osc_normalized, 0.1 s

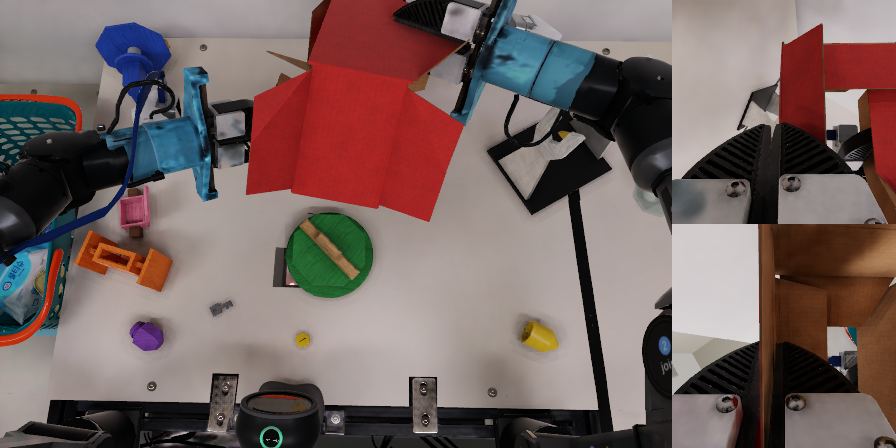R 465 -98 262, 49 86 -16, -53 15 -83, 3. L 388 55 167, 42 -82 -38, 54 -10 84, 0. Camera 110 -32 700, 27 1 -96, 1 -100 -1

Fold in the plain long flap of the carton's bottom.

[-0.002, 0.002, 0.000, 0.000, 0.000, 0.000, 1.00, 0.020, -0.057, 0.035, -0.001, -0.003, -0.003, 1.00]
